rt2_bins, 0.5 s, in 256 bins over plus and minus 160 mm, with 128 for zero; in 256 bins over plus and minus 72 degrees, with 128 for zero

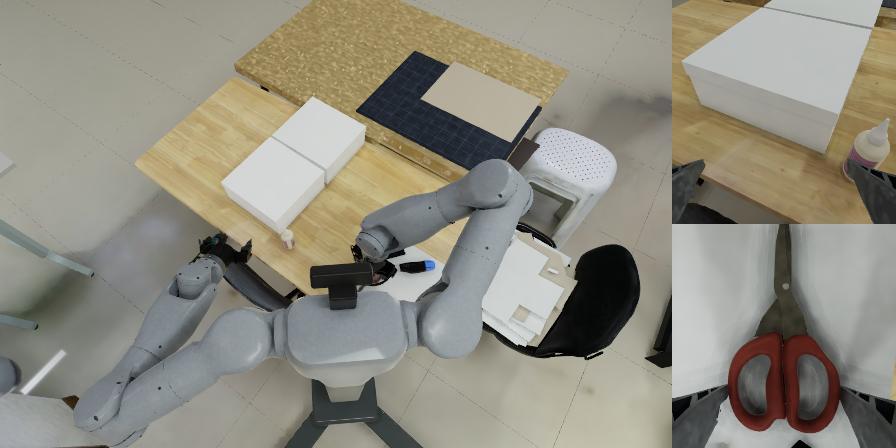R 251 -107 118, 0 0 -100, 64 76 0, 63. L 358 297 178, 78 -23 -58, -28 -96 1, 83. Camera -182 18 1267, 47 -2 -89, -7 -100 -2

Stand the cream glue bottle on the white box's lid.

0 128 127 128 128 128 128 0 128 128 128 128 128 128 0
